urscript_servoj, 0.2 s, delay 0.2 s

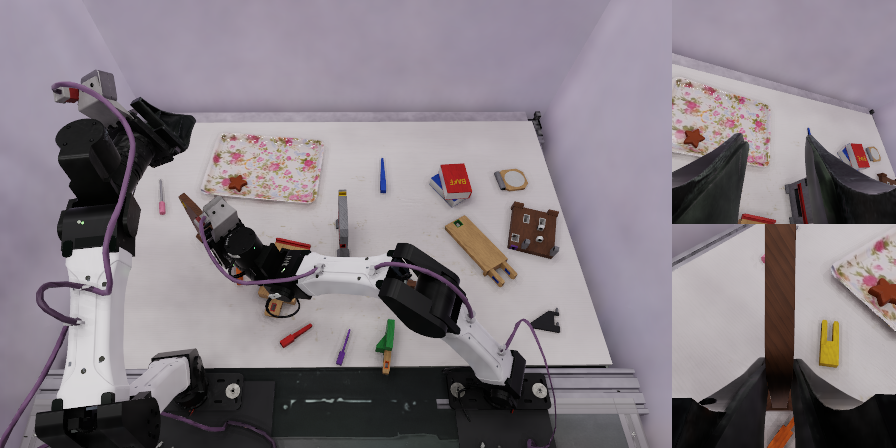R joints 69 131 97 19 21 6, 290 273 130, 67 70 -25, 72 -69 2, 14. L joints 7 60 73 -18 17 -30, 346 284 410, 98 -17 -8, -11 -85 52, 44. Camera -189 24 952, 53 -1 -85, 0 -100 0
servoj([1.2011, 2.2865, 1.6864, 0.3296, 0.3752, 0.0987]) # right
rq_move(214) # right
servoj([0.1248, 1.0503, 1.2826, -0.3182, 0.2984, -0.5222]) # left
rq_move(125) # left

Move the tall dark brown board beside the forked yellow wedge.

servoj([1.2170, 2.2972, 1.6746, 0.3716, 0.3563, 0.0992]) # right
rq_move(255) # right
servoj([0.1419, 1.0412, 1.2857, -0.2744, 0.2701, -0.5261]) # left
rq_move(129) # left
